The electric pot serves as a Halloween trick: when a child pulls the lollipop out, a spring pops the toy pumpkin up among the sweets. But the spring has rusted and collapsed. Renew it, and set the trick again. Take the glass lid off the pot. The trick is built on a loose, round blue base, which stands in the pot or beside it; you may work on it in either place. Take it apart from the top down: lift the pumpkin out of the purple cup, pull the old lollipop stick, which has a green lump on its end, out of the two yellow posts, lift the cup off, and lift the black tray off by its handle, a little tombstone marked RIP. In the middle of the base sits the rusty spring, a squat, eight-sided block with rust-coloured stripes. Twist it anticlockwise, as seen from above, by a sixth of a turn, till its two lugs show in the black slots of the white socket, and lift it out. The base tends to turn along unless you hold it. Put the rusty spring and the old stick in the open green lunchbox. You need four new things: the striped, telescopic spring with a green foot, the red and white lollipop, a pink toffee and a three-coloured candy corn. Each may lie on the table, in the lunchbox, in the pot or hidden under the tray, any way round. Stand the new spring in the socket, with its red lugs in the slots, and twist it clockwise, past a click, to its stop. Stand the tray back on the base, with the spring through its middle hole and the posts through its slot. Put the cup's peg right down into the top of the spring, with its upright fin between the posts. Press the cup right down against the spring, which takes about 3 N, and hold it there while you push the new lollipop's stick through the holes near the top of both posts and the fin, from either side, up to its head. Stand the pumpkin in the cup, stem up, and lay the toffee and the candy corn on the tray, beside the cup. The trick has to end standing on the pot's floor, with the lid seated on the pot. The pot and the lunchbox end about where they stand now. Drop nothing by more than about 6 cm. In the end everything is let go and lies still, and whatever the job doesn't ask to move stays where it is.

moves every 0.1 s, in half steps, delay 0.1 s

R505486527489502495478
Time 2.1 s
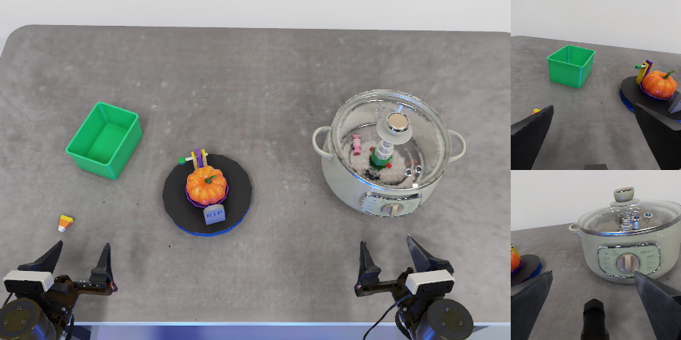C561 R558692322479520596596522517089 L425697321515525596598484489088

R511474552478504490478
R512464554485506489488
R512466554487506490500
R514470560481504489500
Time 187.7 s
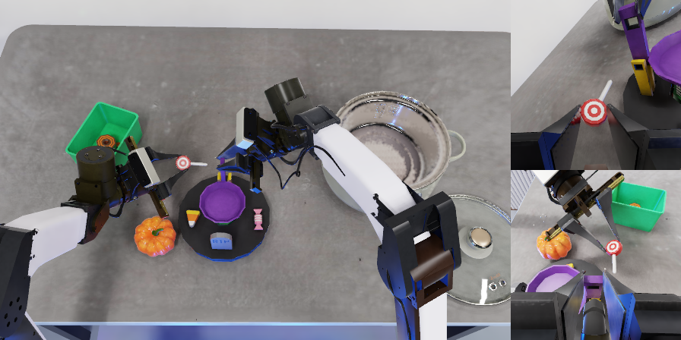C561 R484690359420560498501504600019 L465703366571539558542543420029

R502514501 L500500496493498501490
R503518499 L502500496493498501490
R503520499 L502500496491498500490
R500524500 L503500493489498499490
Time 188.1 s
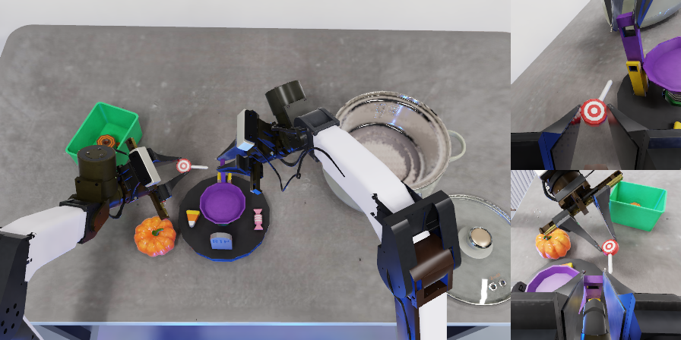C561 R484692359420560498500503600019 L466703365571543556542538418029

R500524500 L502500492488498501490
R501524498 L502500492490498502490
R503518499 L499500497493498501490
R503518499 L501500498493498501490
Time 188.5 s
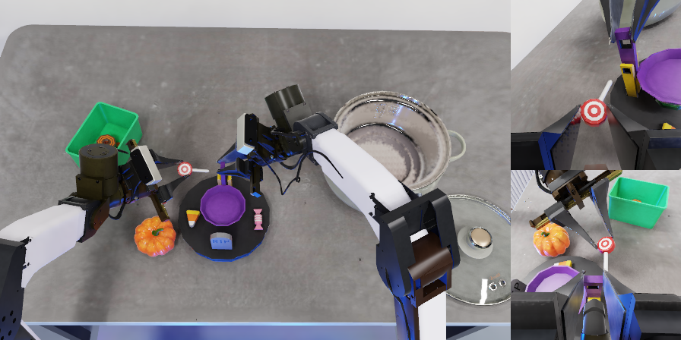C561 R484694359420560498500503600019 L466703363571546553542533416029

R501522498499502497490 L503498495491498500490
R501526498 L503498493491498500490
R502526501 L502498492491498500490
R502526501 L501500494488498501490
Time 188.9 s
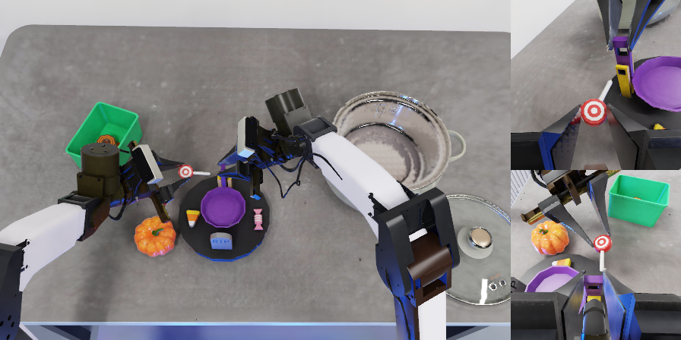C561 R484697359420559499500503600019 L467703361571549551542528414029

R503522499 L501498498493498501490
R503522499 L502500496493498501490
R503524499 L501498494493498501490
R503526499 L502498492491498500490
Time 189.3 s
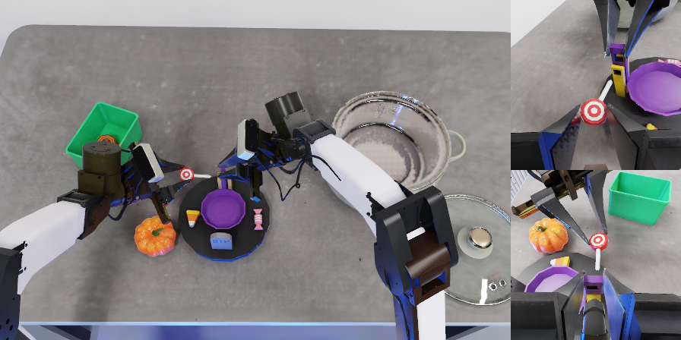C561 R484699359419559499500503600019 L467703360570552548543523413029

R503528499 L503498495488498501490
R503528499 L503500493488500501490
R503524499 L502500496493500501490
R503518499
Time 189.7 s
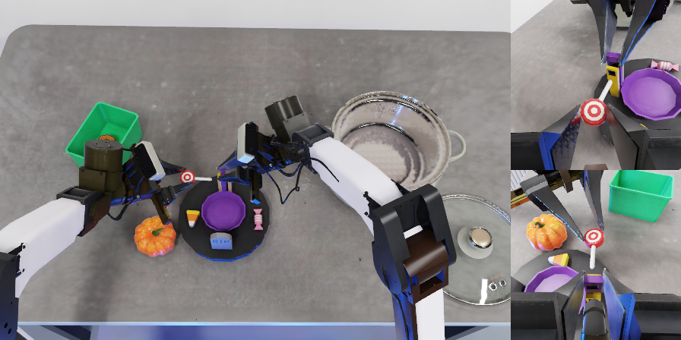C561 R484701359419559499500503600019 L468703358570556545543518411029

R503514499
R503512499 L501496503
R504512497 L501496503
R504512497
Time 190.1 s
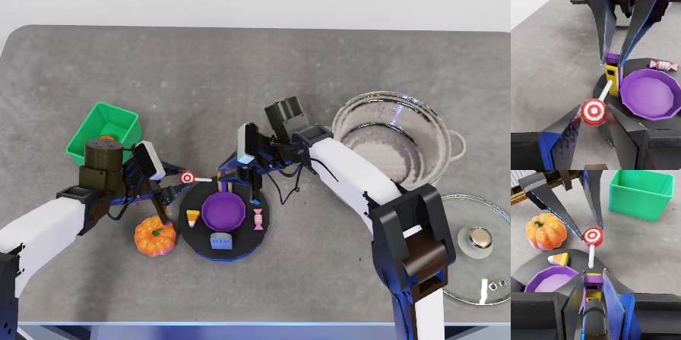C561 R484702359419559499500503600019 L468703358570556544543517411029

R503512499
R504510500
R503508499
R503504499
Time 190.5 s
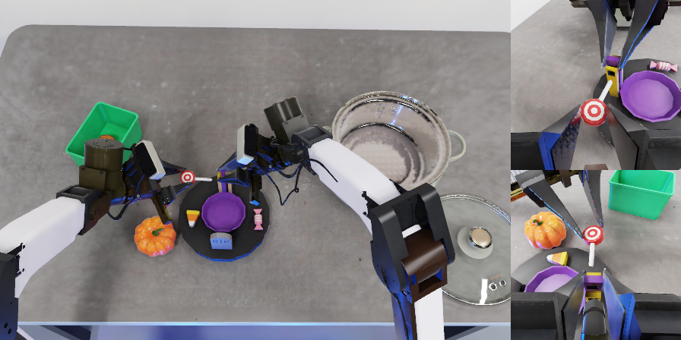C561 R484703359420560499501503600019 L468702358570556544543517411029

R503504499
R503504499
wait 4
L502502501516498499490
L504502502532498497490
L506498505541498497490
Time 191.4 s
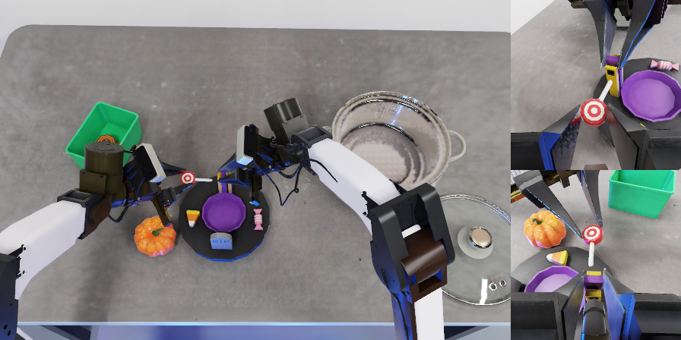C561 R484703359420560499501503600019 L468703358570554548543521412029

L507490508546498497490
L512490508537500495490
L512494508528500497490
L511494505519500498490
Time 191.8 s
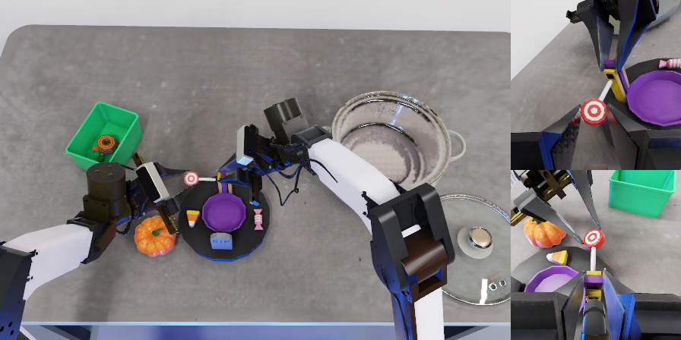C561 R484703359420560499501503600019 L470703358571540559545539420029

L510498502511498501490
L513500501
L513502500
L513500501
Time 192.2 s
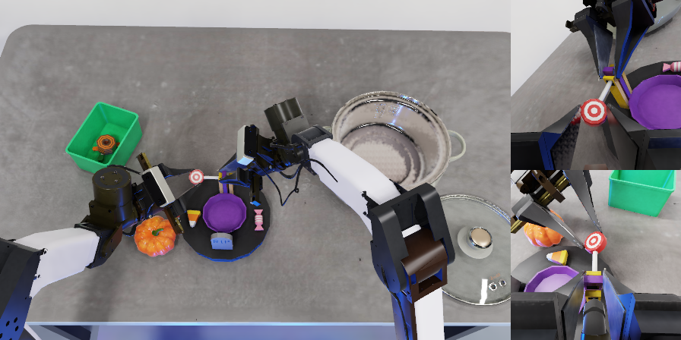C561 R484703359421561499501503600019 L473703359571536561544544422029

L513500501
L513500501
L513502501
L513500501
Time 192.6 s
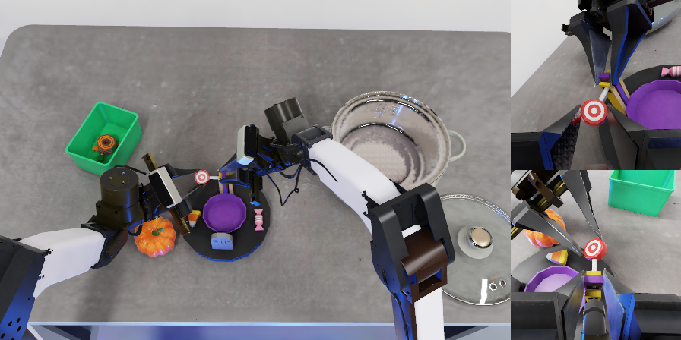C561 R484703359421561499501503600019 L475703358570536561544545422029

L513500501
L513500501
L514502502
L514500502
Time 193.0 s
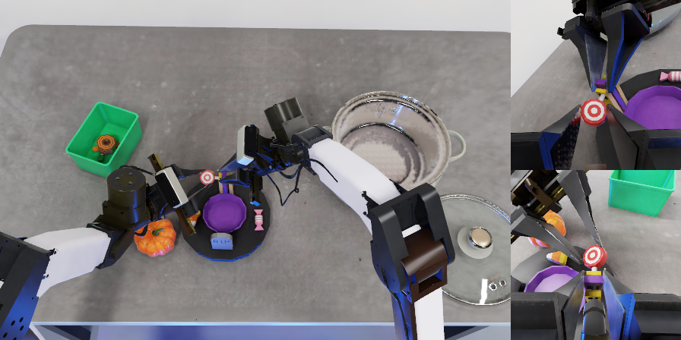C561 R484703359421561499501503600019 L478703358570536561544545422029

L505500503
hold
hold
hold
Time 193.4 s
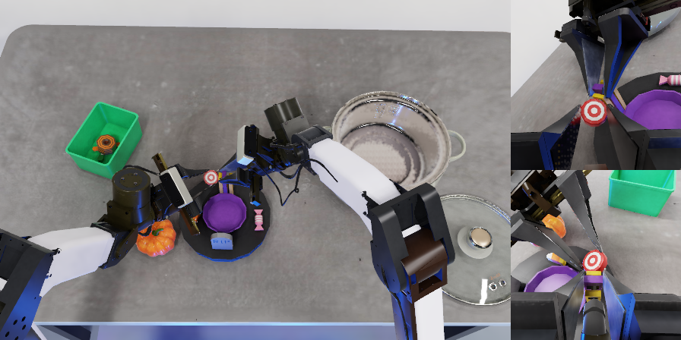C561 R484703359421561499501503600019 L480703358570536561544545422029

R498496499
R498492499
R500490500
R500488500
R500490500 L500500500500500500515
R500492500 L500500500498500499515
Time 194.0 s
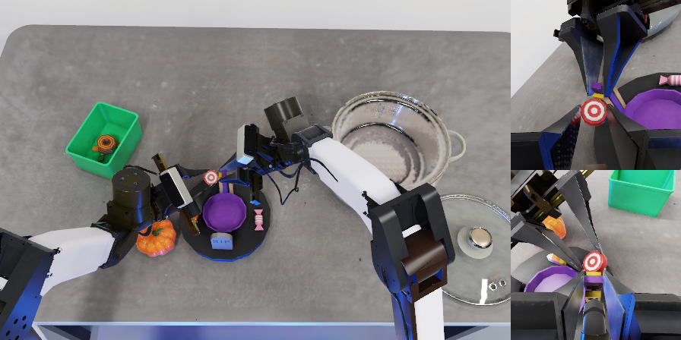C561 R484703359421561499501504600019 L480703358571536561544545422029

R500492500 L500500500498500499512
R498492499
R498494499
R500494500
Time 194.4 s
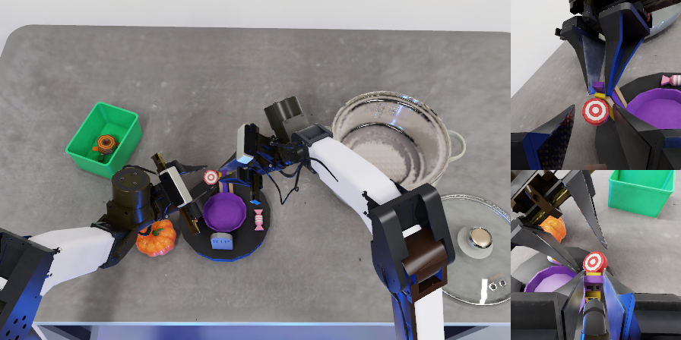C561 R484703359421561499501504600019 L479703359570536562545545423042

R500494500
R500496500
R498496499
R497494501
R499496502
R499496502
R497496501
R497496501
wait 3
L484492488
L470484475
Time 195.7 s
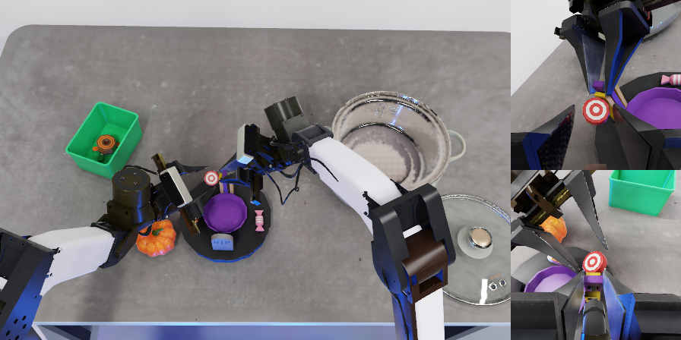C561 R484703359421561499502504600019 L479703358570536561545544422042

L461478466
L460478462
R500492504497500496490 L467458471
R502486510492502494490 L477440483
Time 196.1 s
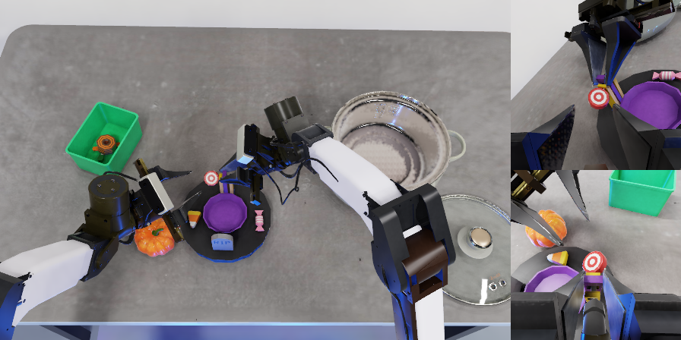C561 R484702359421562499501504600019 L472697353570536562546544423042

R503488508490502493490 L485448489
R507468499490500498490 L484440488
R511446496491500500490 L481424489
R528424502495508502490 L479406488
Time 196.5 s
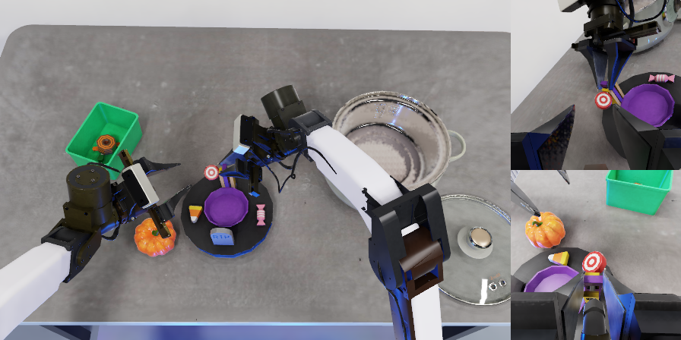C561 R485698360424565498502506600019 L468684351570535562546544423042

R545412508496518505490 L480412486
R550416510496522505490 L487454490
R548426511496522503490 L494490493
R539442507495518502490 L497508496
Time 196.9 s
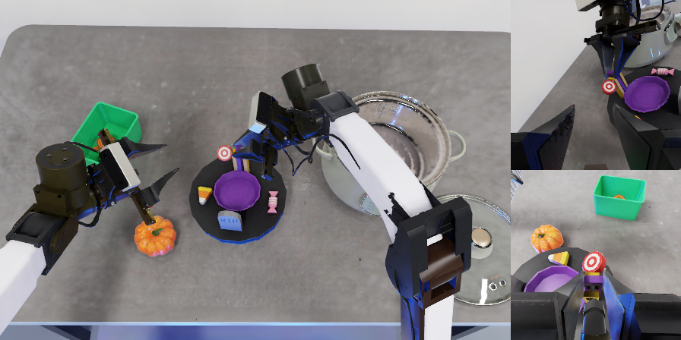C561 R493684363424565506512506599019 L465669350571535562546544423042

R540440505495516502490
R543434507496516505490
R541436506497516505490
R543440507498518504490
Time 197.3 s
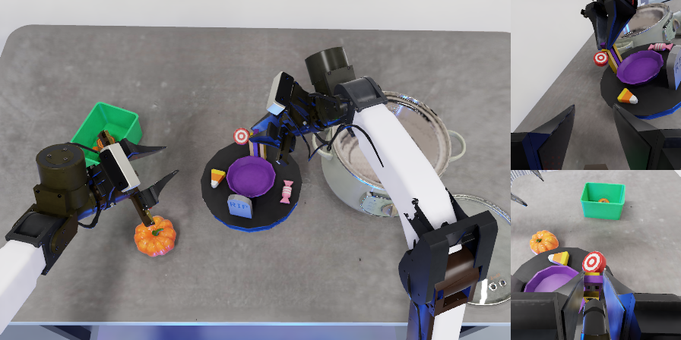C561 R501673365425565513523507597019 L465670349570536561545543422042

R547442509496520503490
R549446509496520503490
R556454513498518504490
R562462513496518505490
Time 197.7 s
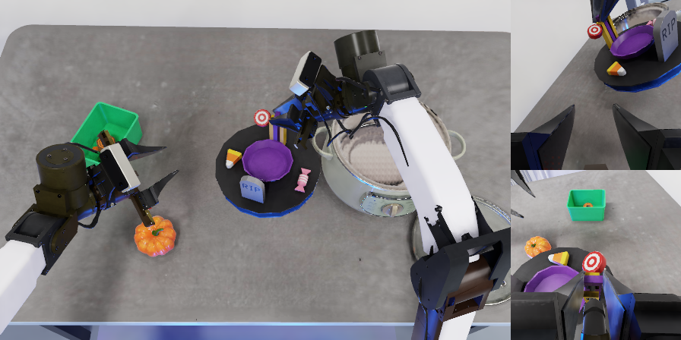C561 R510663368427565522534506594019 L465670349570536561545544422042

R560468513496516505490
R560476513498516504490
R562484513500516504490
R561488515499516506490
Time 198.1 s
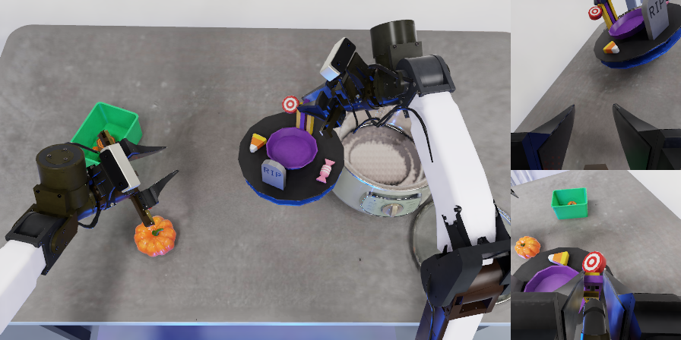C561 R522660371431566530545507589019 L465670349570536561545544422042

R563490516499516506490
R563490516499514506490
R559488514501512507490
R559488514501512507490
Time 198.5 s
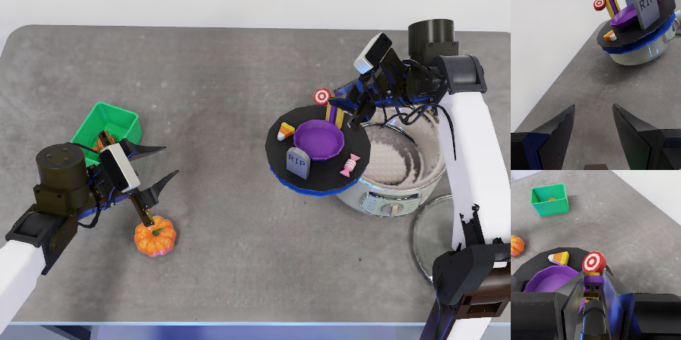C561 R536660375435566538556507583019 L465670349570536561545544422042

R561490515501514507490
R558490514501512507490
R559492516501512507490
R560494517499514506490
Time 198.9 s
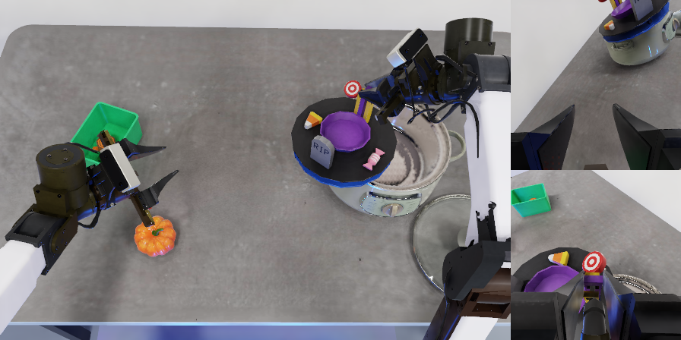C561 R549659378440566545564506577019 L465670349570536561545544422042

R559494516499514506490
R561494515499514506490
R565494517501514507490
R559494516501514507490
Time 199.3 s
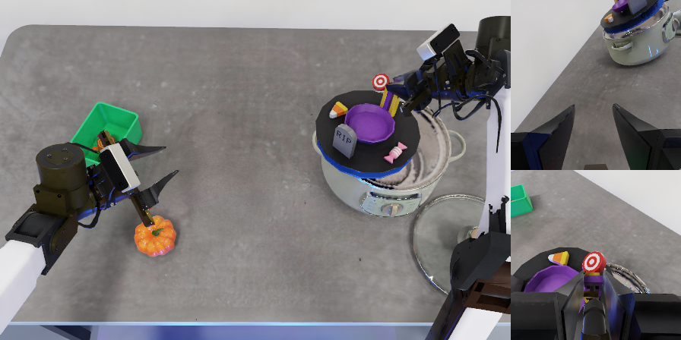C561 R562659382445566551572506569019 L465670349570536561545544422042

R553496514501514507490
R543496511501512507490
R539496511501512507490
R530496512502510505490
